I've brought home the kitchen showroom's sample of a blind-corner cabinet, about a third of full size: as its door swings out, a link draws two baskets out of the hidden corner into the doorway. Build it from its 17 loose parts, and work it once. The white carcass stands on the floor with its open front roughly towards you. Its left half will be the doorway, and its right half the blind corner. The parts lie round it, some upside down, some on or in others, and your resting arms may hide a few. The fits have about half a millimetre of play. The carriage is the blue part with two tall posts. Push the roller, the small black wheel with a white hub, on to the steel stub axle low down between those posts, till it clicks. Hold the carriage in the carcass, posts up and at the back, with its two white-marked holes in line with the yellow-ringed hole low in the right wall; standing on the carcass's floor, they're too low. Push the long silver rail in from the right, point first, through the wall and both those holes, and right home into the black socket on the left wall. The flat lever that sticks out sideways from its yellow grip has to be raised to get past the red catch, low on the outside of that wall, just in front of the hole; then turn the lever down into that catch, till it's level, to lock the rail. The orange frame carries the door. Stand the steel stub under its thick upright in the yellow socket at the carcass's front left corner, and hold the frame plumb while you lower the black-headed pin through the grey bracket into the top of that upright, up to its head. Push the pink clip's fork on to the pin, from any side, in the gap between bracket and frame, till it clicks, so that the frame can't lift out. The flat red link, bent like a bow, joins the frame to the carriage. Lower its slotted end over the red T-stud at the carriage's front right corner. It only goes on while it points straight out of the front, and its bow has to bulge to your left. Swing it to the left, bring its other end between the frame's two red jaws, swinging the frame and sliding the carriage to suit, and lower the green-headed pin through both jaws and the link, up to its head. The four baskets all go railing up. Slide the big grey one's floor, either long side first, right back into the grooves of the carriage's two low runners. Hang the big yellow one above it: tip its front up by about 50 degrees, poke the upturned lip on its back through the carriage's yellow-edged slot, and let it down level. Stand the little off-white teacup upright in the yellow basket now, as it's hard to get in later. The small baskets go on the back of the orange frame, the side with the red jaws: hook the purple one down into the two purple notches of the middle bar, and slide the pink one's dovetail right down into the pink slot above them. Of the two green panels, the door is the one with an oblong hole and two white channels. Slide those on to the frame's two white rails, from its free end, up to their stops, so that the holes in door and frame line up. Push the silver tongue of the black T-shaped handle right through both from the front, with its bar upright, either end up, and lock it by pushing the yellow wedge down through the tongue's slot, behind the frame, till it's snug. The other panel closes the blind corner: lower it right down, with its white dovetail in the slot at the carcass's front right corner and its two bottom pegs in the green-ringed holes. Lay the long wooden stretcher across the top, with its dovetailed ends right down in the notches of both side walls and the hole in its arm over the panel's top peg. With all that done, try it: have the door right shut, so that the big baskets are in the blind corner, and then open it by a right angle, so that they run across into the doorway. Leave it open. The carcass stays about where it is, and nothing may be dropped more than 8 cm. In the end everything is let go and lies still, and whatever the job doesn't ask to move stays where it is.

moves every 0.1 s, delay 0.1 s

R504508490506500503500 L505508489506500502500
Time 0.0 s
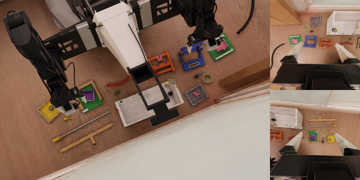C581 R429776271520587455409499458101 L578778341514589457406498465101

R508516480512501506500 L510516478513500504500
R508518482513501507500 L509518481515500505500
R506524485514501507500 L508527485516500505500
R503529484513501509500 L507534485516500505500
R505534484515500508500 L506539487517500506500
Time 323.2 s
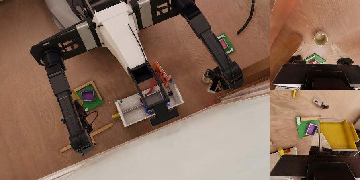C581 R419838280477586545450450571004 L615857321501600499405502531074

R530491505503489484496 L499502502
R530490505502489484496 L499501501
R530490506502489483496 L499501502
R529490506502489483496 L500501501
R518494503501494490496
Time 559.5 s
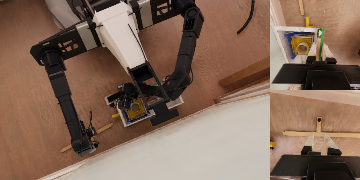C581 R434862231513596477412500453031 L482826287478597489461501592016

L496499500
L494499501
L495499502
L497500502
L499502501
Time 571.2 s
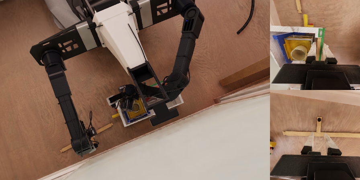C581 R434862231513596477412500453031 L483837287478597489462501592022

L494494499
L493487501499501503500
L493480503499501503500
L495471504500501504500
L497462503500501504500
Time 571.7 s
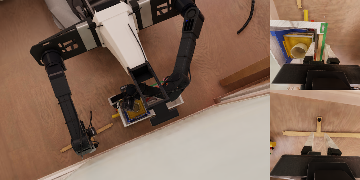C581 R434862231513596477412500453031 L485836288480598490461502592026

L496469500499501504500
L495481499499501504500
L494490500500501503500
L493493502500501503500
L493494502500501503500
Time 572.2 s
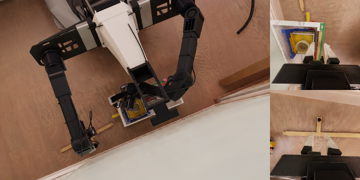C581 R434862231513596477412500453031 L486829287479597489461502592026

L493494502500501503500
L495495501
L496496502
L497497501
hold
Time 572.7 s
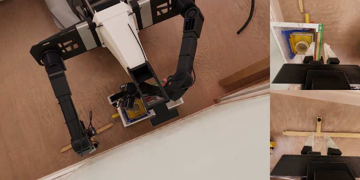C581 R434862231513596477412500453031 L485828288478597490462501592026

hold
hold
R500509498
R501516496
R500520497
R500517499
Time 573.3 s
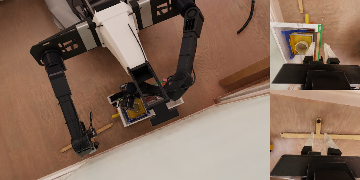C581 R433866229513596476412500453031 L484828288478597490462501592026

R500514499
R501510500
R501508500
R500508500
R501508500
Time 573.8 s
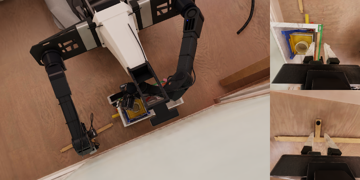C581 R433870228512596476412500453031 L484828288478597490462501592026

R501509500
R501508500
R501505501
R500502501
R501501501500500500475
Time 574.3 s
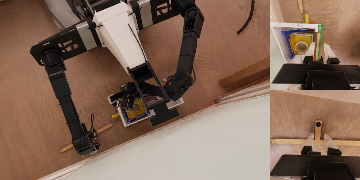C581 R434873228512596476412500453031 L484828288478597490462501592026

R500501501500500500475
R500501501500500500486
R500501501501500500490
R500501502501500500490
R500501501500500500490
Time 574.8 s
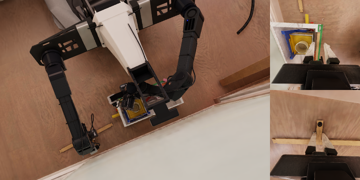C581 R434873228512596477412500453017 L484828288478597490462501592026

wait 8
R499490502 L514497506499498504500
R499479503 L527495511499496507500
R499470501500499500490 L539493513498495507500
R501476494 L531496503498496503500
R499476500500494502490 L531494502501496502500
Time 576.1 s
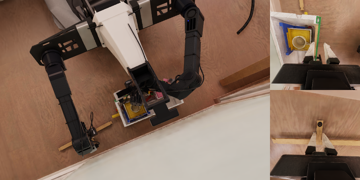C581 R434868231512597478412500453017 L491826292469594487458498591026

R495472509502490504490 L533492503503496503500
R494467513503489505490 L542491506504495502500
R500470512502489505490 L545490504505495499500
R506474511502489506490 L544489504506495498500
R509477513502489506490 L542489504506495498500
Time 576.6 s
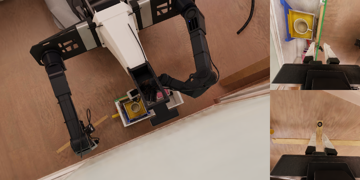C581 R431857236507599484421496439017 L506822296466594492454491588026

R513478513502488505490 L543490505505495497500
R514479513502488506490 L542491506505495497500
R515479513503488506490 L542491507506495497500
R517479514503489505490 L542491508506495496500
R516479513502489505490 L542491509505495496500
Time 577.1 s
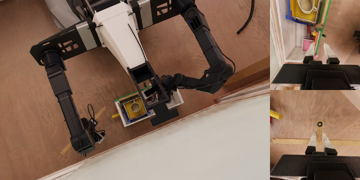C581 R436849244497600491435491425017 L524818300470595500447483583026

R516480514502488504490 L541491509505495497500
R516480514503488504490 L542491511505495496500
R516480514503488505490 L541491511505494496500
R517480513502488505490 L540492512505494496500
R517480513502488504490 L540495514505494495500
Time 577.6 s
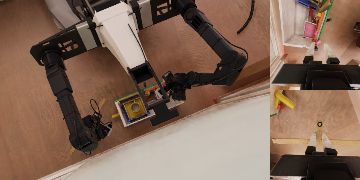C581 R443840253487599495454489412017 L543814306474596508440477577026

R516480514503488503490 L539498517505494495500
R515480514503488503490 L538500519505495495500
R515480514503488504490 L537503521505495494500
R515481513503488504490 L536506523506495494500
R515481513502488503490 L534508524506494494500
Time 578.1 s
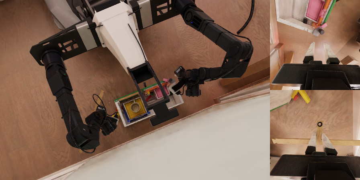C581 R448833261479598497472491404017 L558814314479597514433475570026

R514482512502488502490 L533510523505494494500
R513482513503487502490 L533510524505495494500
R513482512503487502490 L533511526506495493500
R510488507502492501490 L521507517504497495500
R509489507502492500490 L520507518504497496500
